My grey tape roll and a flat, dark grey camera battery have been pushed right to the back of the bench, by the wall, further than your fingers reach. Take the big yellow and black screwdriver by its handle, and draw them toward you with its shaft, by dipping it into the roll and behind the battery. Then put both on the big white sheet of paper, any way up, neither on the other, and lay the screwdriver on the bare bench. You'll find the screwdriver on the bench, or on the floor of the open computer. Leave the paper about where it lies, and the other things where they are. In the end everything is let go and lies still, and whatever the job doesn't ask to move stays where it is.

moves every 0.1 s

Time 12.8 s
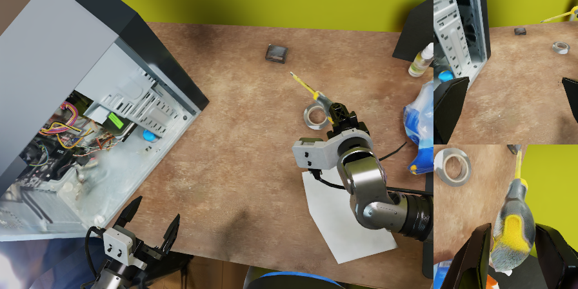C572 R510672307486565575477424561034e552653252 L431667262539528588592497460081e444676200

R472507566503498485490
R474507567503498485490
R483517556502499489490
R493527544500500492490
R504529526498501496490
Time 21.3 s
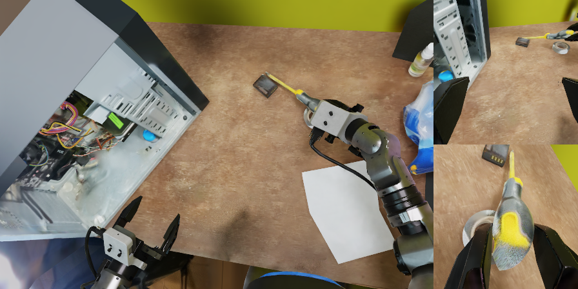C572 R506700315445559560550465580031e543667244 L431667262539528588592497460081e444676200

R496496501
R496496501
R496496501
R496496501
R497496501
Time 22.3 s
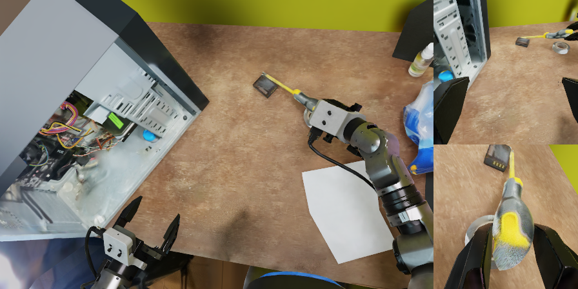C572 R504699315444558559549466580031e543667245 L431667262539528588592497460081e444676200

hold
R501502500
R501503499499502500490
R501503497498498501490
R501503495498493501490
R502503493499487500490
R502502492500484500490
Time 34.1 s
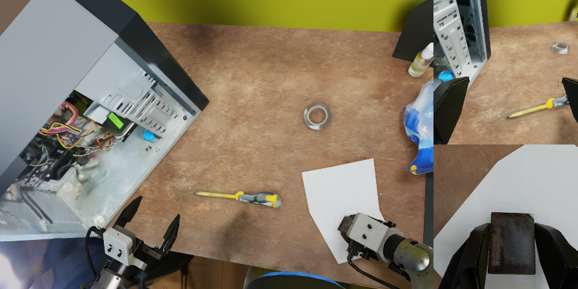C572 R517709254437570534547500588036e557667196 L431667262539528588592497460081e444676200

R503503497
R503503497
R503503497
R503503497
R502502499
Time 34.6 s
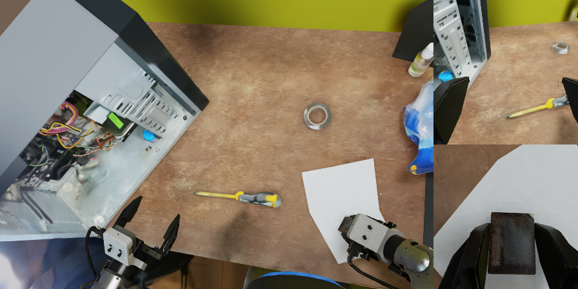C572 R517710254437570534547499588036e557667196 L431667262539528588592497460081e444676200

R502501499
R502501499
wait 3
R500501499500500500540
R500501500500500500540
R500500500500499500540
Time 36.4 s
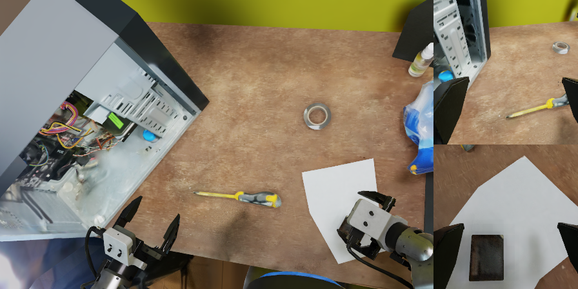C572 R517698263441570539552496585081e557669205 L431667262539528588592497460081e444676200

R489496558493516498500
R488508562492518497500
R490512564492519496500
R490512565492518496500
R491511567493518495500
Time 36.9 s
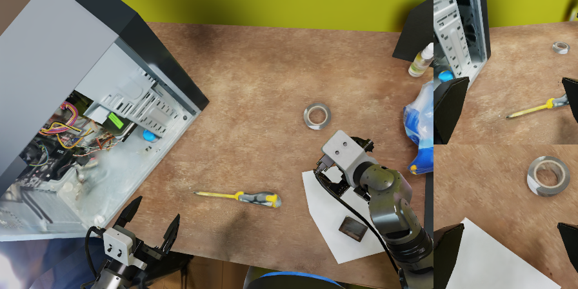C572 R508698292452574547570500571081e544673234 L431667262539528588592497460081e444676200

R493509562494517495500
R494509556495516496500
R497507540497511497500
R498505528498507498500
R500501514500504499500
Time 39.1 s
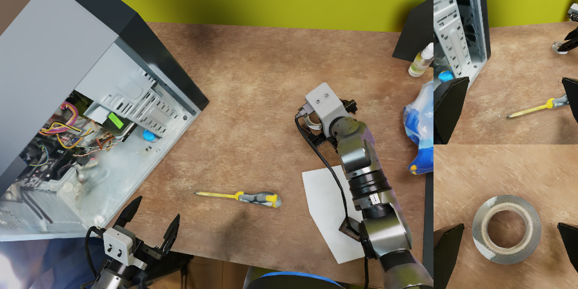C572 R505709315466579551582499557081e529663250 L431667262539528588592497460081e444676200

R498508501
R497503501
R498501500
R498500500
R498500499
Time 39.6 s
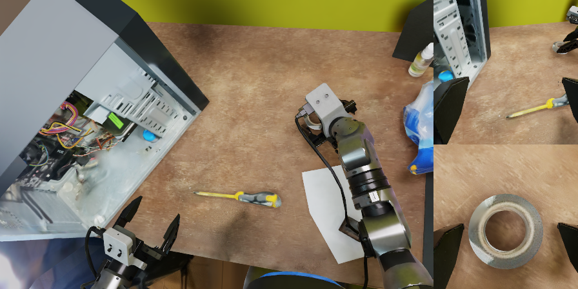C572 R505711315466579551582499557081e528662251 L431667262539528588592497460081e444676200

R498501499
hold
hold
hold
hold
hold
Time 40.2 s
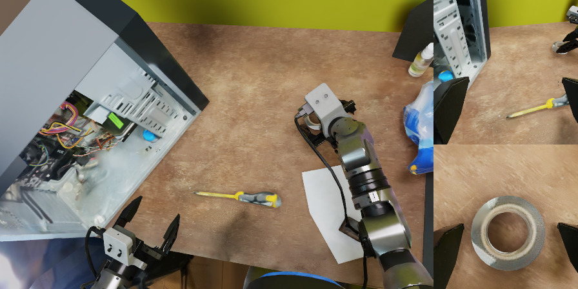C572 R505711315465579551582500557081e528662251 L431667262539528588592497460081e444676200

R500501499499500500460
R500500500499500500460
R500500500500500500460
R500499501500500500460
R500499501500500500460
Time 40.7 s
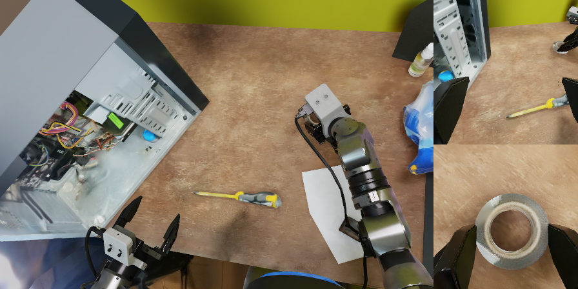C572 R505711315465579550582500557055e529662251 L431667262539528588592497460081e444676200

R500499500500500500460
R500487499
R500474498
R503464481501493499490
R509462464500487498490
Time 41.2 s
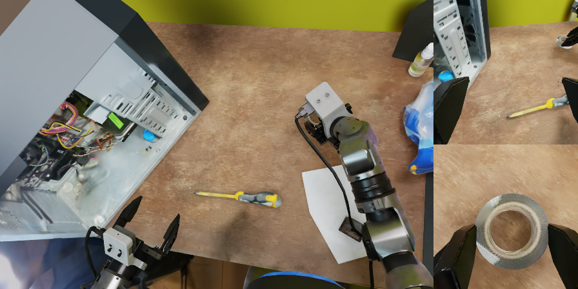C572 R506703311463579548580501560055e532664248 L431667262539528588592497460081e444676200

R512472446501479498490
R509483436501475500490
R507496430501475500490
R504498430501477501490
R503509442501482502490
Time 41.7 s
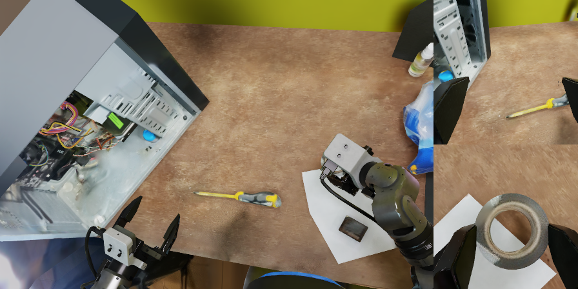C572 R512700283451580534557500582055e550671233 L431667262539528588592497460081e444676200

R502517455502487502490
R501523477502493501490
R501525492502497500490
R502521501
R503518500
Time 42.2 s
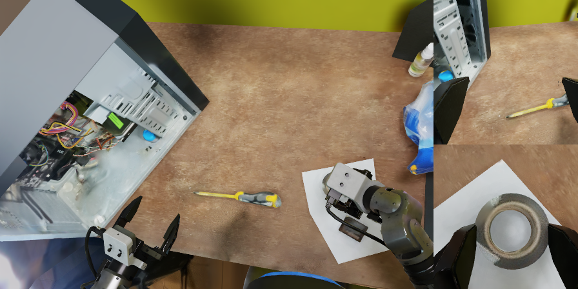C572 R512708275447579531549499587055e553673222 L431667262539528588592497460081e444676200

R503510499
R503506498
R503503498
R503503498
R503503498
R503503498
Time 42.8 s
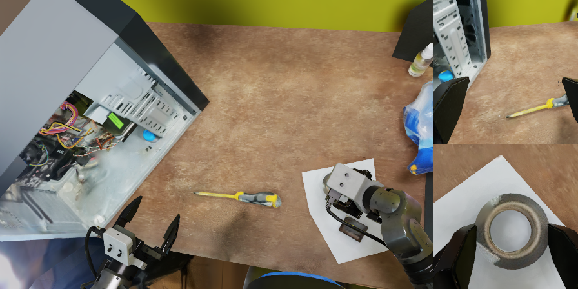C572 R512710275447579531549499587055e552674221 L431667262539528588592497460081e444676200

R502502498
R502501499
hold
hold
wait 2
R500500500500500500519
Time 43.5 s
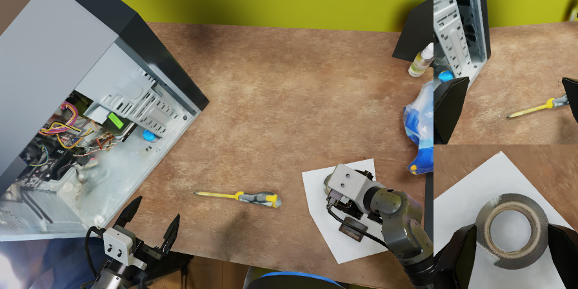C572 R513710274447579531550500587056e552674221 L431667262539528588592497460081e444676200

R500500500500500500519
R500500500500500500516
hold
hold
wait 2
R502489499
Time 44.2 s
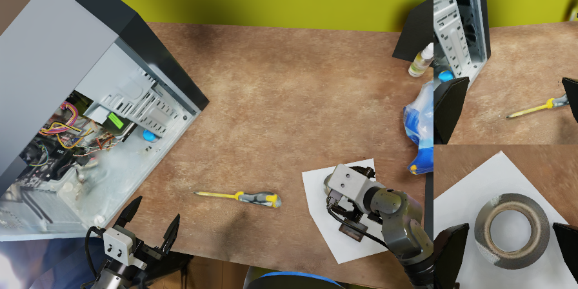C572 R513710274447579531550500587072e553673221 L431667262539528588592497460081e444676200

R503478498
R512461493
R518450490
R524451486
R525457484
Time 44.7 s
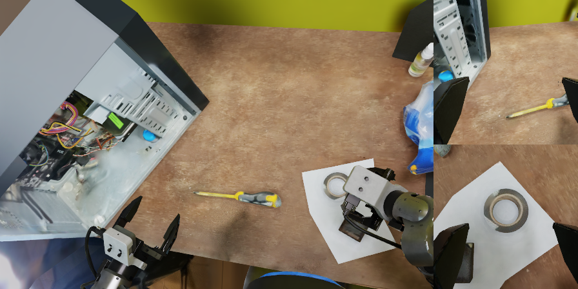C572 R520693271448579531549499587072e560669222 L431667262539528588592497460081e444676200

R520470487
R514480492
R506490496
R504496499
R503500500
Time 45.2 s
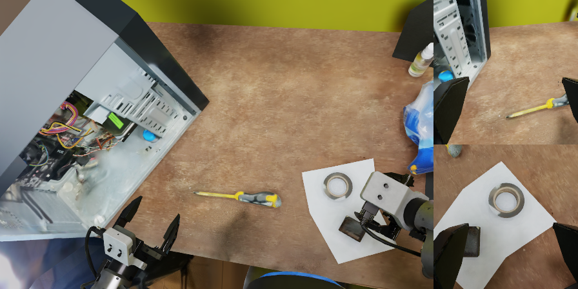C572 R524686268446578531549499587072e564666221 L431667262539528588592497460081e444676200

R503501500
R502501500
R502501501
R502500500
hold
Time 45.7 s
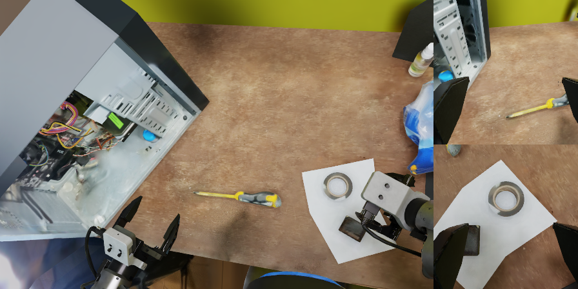C572 R525686268447579531550500587072e564666221 L431667262539528588592497460081e444676200

hold
hold
hold
hold
hold
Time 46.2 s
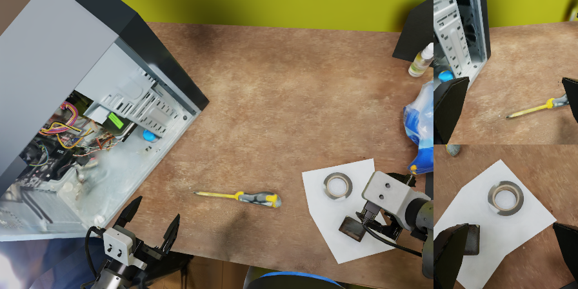C572 R525686268447579531550500587072e564666221 L431667262539528588592497460081e444676200

hold
hold
hold
hold
hold
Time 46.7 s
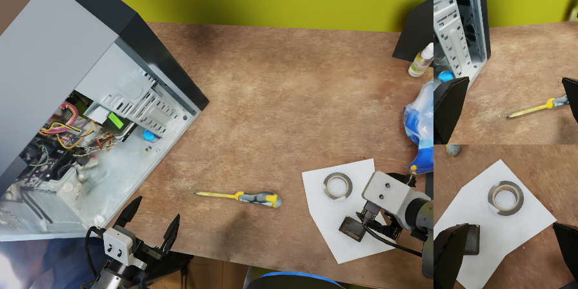C572 R525686268447579531550500587072e564666221 L431667262539528588592497460081e444676200

hold
hold
hold
hold
hold
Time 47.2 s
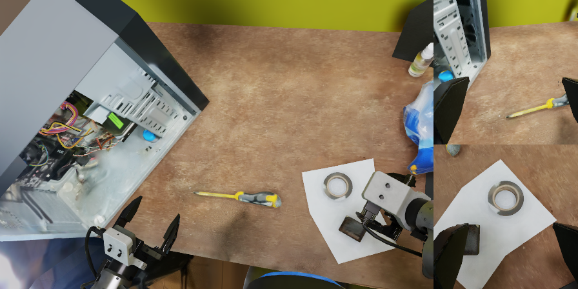C572 R525686268447579531550500587072e564666221 L431667262539528588592497460081e444676200

done
